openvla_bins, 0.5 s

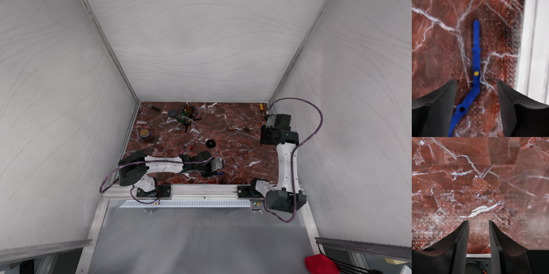R 328 20 849, -2 -7 100, 100 0 2, 23. L 37 215 915, 70 32 64, 9 85 -51, 44. Camera 964, 1 -51 -86

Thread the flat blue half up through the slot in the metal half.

129 128 128 128 128 128 66 137 136 149 132 129 125 126
